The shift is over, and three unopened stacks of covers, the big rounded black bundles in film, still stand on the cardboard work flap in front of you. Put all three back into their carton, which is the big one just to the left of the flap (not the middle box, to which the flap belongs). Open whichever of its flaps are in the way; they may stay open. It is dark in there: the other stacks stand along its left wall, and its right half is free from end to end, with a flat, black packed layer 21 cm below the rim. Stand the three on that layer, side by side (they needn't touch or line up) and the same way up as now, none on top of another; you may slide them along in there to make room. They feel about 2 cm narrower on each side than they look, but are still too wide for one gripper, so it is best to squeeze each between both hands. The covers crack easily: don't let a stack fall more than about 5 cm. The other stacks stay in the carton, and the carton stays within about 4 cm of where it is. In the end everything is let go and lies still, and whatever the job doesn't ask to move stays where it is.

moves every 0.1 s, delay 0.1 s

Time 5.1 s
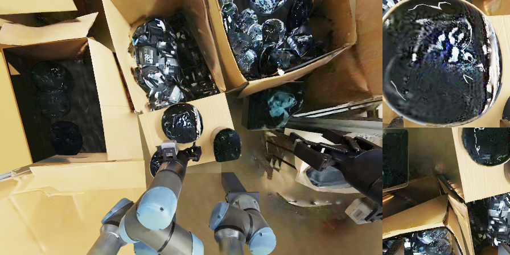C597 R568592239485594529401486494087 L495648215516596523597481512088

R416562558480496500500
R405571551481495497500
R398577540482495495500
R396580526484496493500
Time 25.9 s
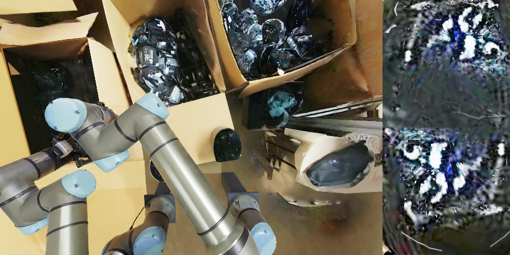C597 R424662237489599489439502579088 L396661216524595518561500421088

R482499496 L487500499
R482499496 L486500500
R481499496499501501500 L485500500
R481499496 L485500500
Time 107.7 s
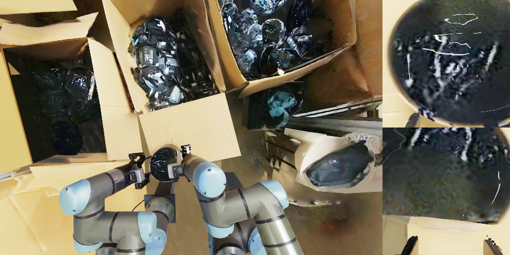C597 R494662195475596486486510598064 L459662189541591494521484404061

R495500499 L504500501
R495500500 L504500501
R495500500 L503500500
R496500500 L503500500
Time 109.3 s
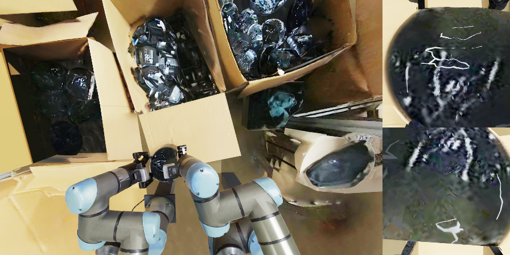C597 R490662195475596486486511598064 L463662189541591494521484404061

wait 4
R498500499 L502500501
R497500499 L502500501
R497495499 L502495501
R497490499 L502490500
R497484499 L502484501
R497483500 L502482501
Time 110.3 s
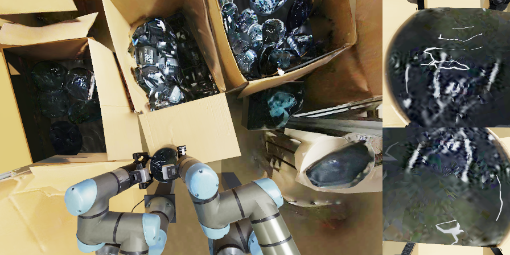C597 R490661194475596486486511598064 L463661189540591494521484404061

R497482500 L501482502
R497486500 L502486501
R498492500 L502492502
R498497500 L502496501
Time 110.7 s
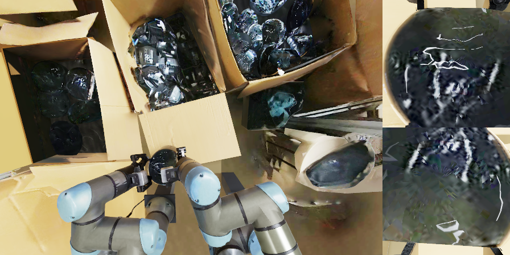C597 R490656194475596486486511598064 L463656189540591494521484404061

R498498500 L502498501
R497499500 L502498501
R497499500 L502498501
R497499500 L502498501
R498498500 L502498501
R498498500 L502498501
R498498500 L502498501
R497499500 L502498501
R497499500 L502498501
R498499500 L502498501
R498499500 L502498501
R492499501 L496498502
R486499501 L490499503
R481499502 L486499504
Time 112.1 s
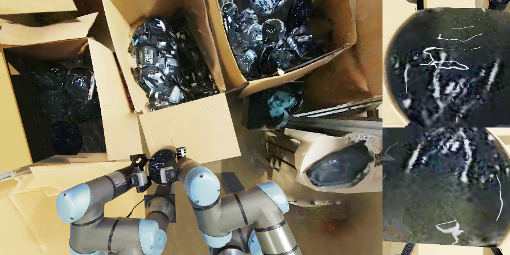C597 R489655195476596486486511598064 L462655189540591494521484404061

R481499502 L486499504
R480499502 L486499504
R482499502 L488499503
R482500501 L488499503
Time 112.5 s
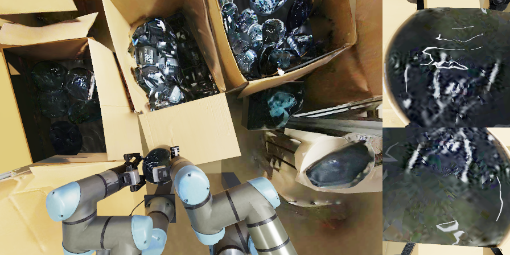C597 R483655195476596486486511598064 L456656190540591494521484404061

R482499502 L488498503
R480499502 L486499504
R480499502 L486499504
R480499502 L485499504
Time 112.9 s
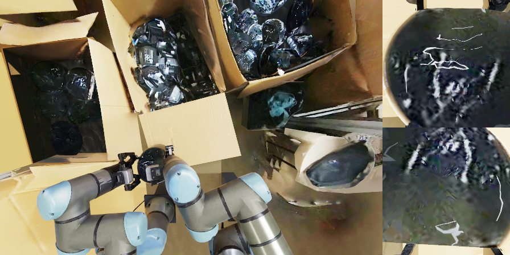C597 R478656196476596486486511598064 L451656191540591494521484404061

R479499502 L485499503
R480499502 L485499503
R480499501 L486499503
R486498501 L491499503
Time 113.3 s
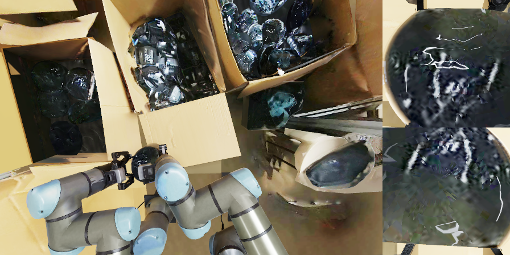C597 R472656197476596486486511598064 L445656192540591494521484404061

R485499501 L491499503
R484499501 L489499503
R479499502 L485499503
R480499502 L486499503
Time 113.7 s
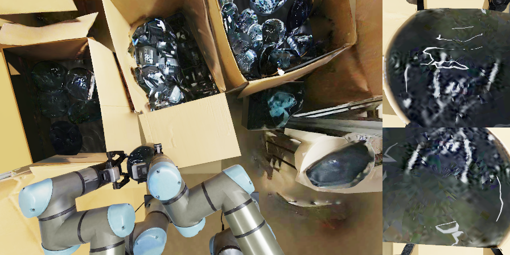C597 R467656198476596486486511598064 L440656193540591494521484404061

R480499502 L486499503
R480499501 L486499503
R479499501 L485500503
R479499502 L485500503
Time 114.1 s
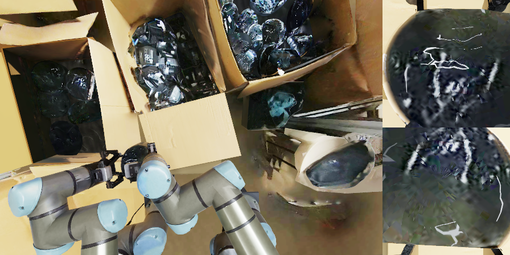C597 R461656198476596486486511598064 L435656193540591494521484404061

R485499501 L491500503
R485498501 L491499503
R484498501 L490499502
R479499502 L485499503
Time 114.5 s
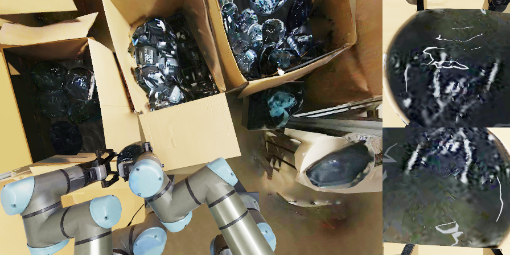C597 R457656199476596486486511598064 L430656194540591494521484404061

R480499501 L486500503
R479499501 L485500503
R480499501 L486500503
R479499502 L485500503
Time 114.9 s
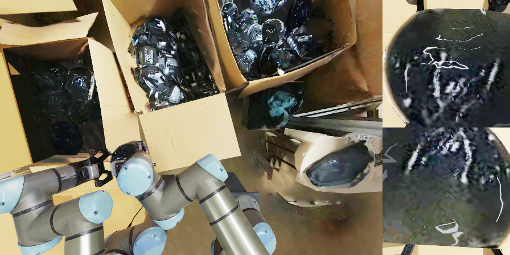C597 R451656200476596486486511598064 L424656195540591494521484404061

R480499502 L486500503
R485498501 L491499502
R486499500 L492500502
R484499500 L490500502
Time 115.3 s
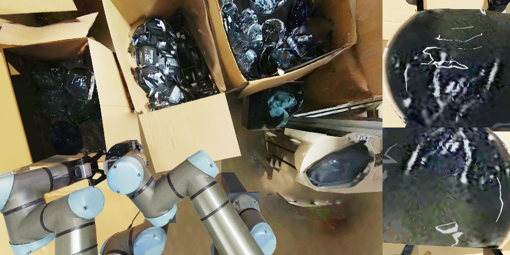C597 R446656201476596486486511598064 L419656196540591494521484404061

R479499501 L485500503
R479498501 L485499503
R479499501 L485500503
R480499501 L486500502
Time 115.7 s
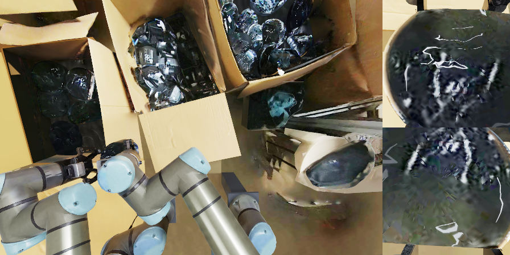C597 R440656202476596486486511598064 L413656197540591494521484404061

R480499501 L486500502
R480499501 L486500502
R485499500 L491500502
R485499500 L491500502
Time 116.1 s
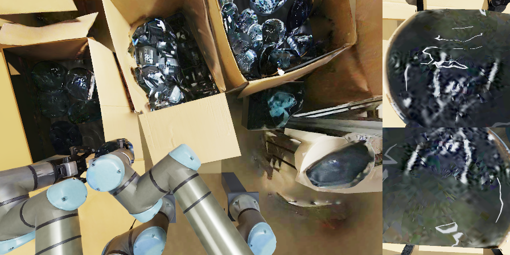C597 R434656202476596486486511598064 L408656197540591494521484404061

R484499500 L490500502
R480499501 L486501503
R480499501 L486501502
R480499501 L486500502
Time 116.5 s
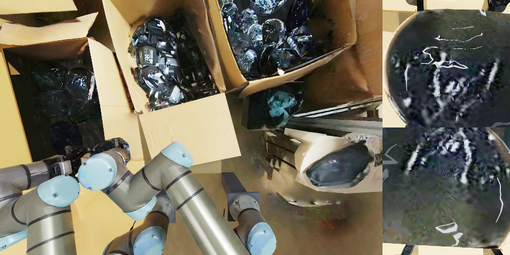C597 R430657203476596486486511598064 L403656198540591494521484404061

R479499501 L486500502
R480499501 L486500503
R480499501 L486501503
R485499500 L491501501
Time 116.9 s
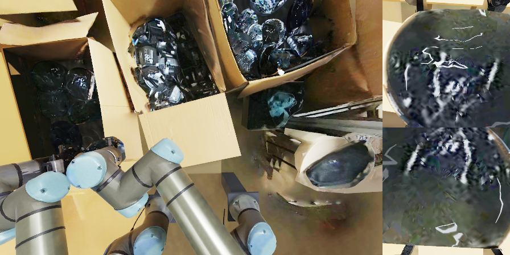C597 R424657204476596486486511598064 L397656199540591494521485404061

R485499500 L491501501
R484499500 L490500501
R480499501 L486500502
R480499501 L486500502
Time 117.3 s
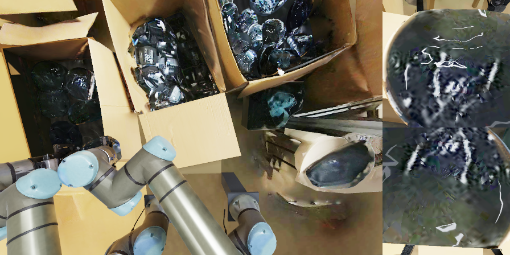C597 R419657204476596486486511598064 L392656199540591494521485404061

R480499501 L486501502
R480499501 L486501502
R480499500 L486501502
R480499501 L486501502
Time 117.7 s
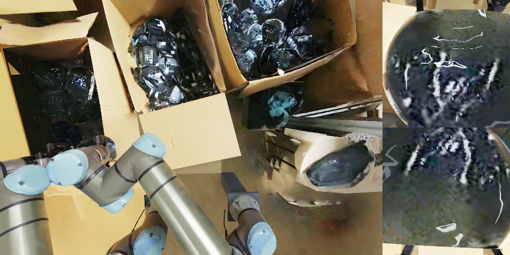C597 R413657205476596486486511598064 L386657200540591494521485404061

R485499500 L492501501
R485499500 L492501501
R484499500 L490500502
R479499501 L486500502
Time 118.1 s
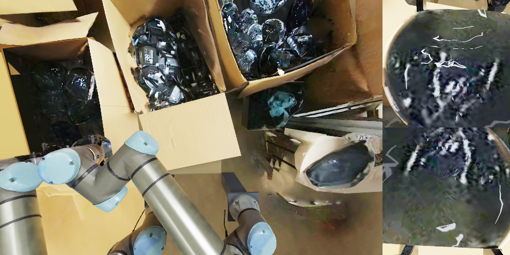C597 R409657206476596486486511598064 L382657201540591494521485404061

R479499501 L486501502
R480500500 L486501502
R480499500 L486501502
R480499500 L486501502
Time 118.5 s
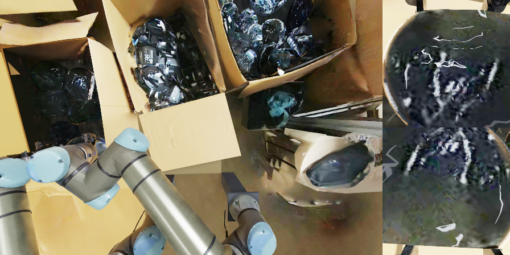C597 R403657207476596486486511598064 L376657202540591494521485404061

R480499500 L486501502
R485500500 L492501501
R485500500 L492502501
R484501500 L491503501
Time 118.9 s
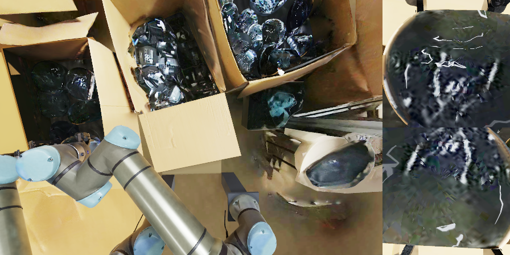C597 R398657208476596486486511598064 L371657202540591494521485404061

R480502500 L486504502
R480502500 L487504502
R480502500 L487504502
R480502500 L487504502
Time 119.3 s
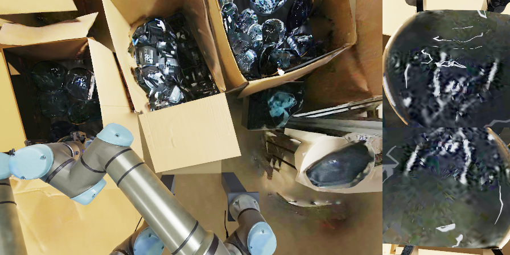C597 R392659208476596486486511598064 L365658203540591494521485404061

R480502500 L486504502
R480502500 L487504502
R486501499 L492503501
R487504499 L493505500
